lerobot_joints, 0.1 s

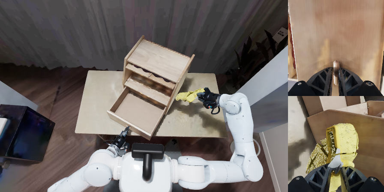R joints -79 -13 93 -98 4 -34 68, 458 -328 314, 46 52 -72, 55 47 69, 12. L joints 132 -41 -64 -113 65 13 31, 283 138 89, 88 -46 -11, -10 5 -99, 10. Camera -24 10 1246, 45 2 -89, 5 -100 0
{"right_j1.pos": -78.7, "right_j2.pos": -13.3, "right_j3.pos": 93.0, "right_j4.pos": -97.9, "right_j5.pos": 4.2, "right_j6.pos": -33.9, "right_j7.pos": 67.9, "right_grip.pos": 14, "left_j1.pos": 132.0, "left_j2.pos": -41.1, "left_j3.pos": -64.3, "left_j4.pos": -113.1, "left_j5.pos": 65.1, "left_j6.pos": 12.7, "left_j7.pos": 30.8, "left_grip.pos": 12}

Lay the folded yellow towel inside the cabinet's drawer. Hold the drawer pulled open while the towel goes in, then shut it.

{"right_j1.pos": -79.2, "right_j2.pos": -12.9, "right_j3.pos": 93.7, "right_j4.pos": -98.1, "right_j5.pos": 4.5, "right_j6.pos": -33.9, "right_j7.pos": 68.0, "right_grip.pos": 0, "left_j1.pos": 132.5, "left_j2.pos": -40.9, "left_j3.pos": -64.6, "left_j4.pos": -113.0, "left_j5.pos": 64.9, "left_j6.pos": 12.8, "left_j7.pos": 31.0, "left_grip.pos": 0}
